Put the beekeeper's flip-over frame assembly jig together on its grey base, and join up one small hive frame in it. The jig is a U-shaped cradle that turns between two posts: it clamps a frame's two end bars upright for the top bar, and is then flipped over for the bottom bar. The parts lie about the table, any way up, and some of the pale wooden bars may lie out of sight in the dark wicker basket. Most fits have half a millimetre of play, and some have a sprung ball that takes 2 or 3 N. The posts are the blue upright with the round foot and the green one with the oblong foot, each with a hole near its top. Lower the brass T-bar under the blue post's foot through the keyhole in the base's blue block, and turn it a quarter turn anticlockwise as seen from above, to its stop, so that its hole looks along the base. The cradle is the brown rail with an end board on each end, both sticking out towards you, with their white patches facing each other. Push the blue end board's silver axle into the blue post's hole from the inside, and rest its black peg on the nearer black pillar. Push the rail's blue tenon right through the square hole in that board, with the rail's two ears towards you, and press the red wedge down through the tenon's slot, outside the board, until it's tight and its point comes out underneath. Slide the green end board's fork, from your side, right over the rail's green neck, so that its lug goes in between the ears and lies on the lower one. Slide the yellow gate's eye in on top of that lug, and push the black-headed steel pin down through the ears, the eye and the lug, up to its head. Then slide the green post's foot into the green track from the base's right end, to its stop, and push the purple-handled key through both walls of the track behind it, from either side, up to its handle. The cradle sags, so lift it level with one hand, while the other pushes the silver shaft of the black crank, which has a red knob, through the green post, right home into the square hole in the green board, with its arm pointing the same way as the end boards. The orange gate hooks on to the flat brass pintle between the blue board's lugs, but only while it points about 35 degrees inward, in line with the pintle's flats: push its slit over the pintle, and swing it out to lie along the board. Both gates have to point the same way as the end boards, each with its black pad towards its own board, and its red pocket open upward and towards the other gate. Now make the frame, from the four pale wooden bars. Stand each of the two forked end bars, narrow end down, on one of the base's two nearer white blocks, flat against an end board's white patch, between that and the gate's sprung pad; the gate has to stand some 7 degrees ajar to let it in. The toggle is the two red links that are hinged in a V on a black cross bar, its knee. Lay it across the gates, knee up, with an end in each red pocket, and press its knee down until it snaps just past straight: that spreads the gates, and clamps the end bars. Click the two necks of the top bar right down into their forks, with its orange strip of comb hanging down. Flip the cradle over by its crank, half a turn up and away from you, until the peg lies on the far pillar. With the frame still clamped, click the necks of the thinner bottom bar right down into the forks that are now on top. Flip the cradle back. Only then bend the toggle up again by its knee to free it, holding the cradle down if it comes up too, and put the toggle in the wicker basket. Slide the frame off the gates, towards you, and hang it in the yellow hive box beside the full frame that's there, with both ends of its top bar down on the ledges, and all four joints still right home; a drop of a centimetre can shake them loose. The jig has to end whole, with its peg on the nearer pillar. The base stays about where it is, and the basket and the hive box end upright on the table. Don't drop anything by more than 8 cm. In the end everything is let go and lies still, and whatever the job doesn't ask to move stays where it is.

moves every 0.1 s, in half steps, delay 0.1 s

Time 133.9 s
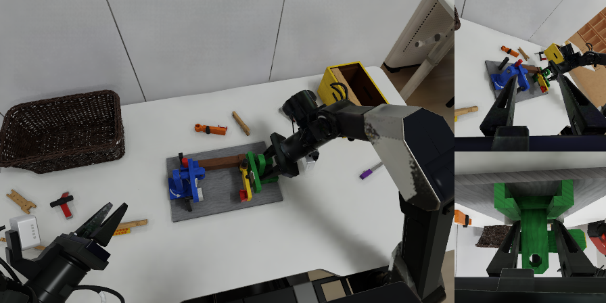C560 R521657330432571485518496402040 L455611292544515589573437474050

R561472511509504479500
R572492499515502458486
R575512492519500443485
R579510485520496439492
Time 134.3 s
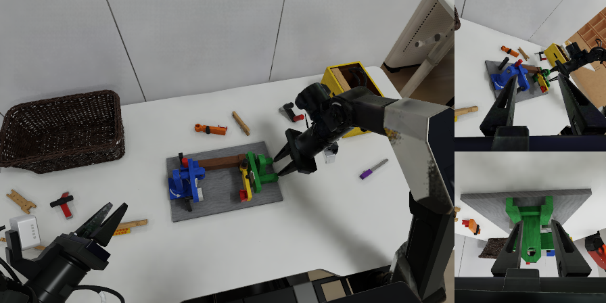C560 R534656331450586490516498401031 L455611292544515589573437474050

R580504483520492439500
R585502486520490439500
R586504490522490439500
R586510492520488439500
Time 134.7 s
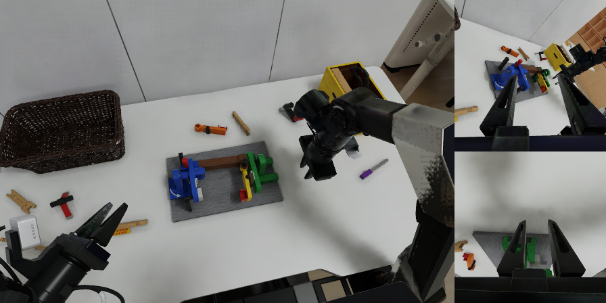C560 R552658329494600503521504402026 L455611292544515589573437474050

R584512492520486439500
R581514495520484439500
R580516497519484441500
R575516494519482443500
